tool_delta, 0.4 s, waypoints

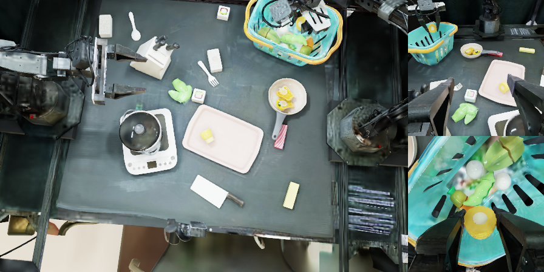R 286 820 502, 0 100 0, -36 -1 93, 34. L -143 715 304, 98 21 1, 1 1 -100, 71. Camera 953, 1 98 21, 100 -1 0

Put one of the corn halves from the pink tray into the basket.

R493502522501500501466 L500500500500500500500
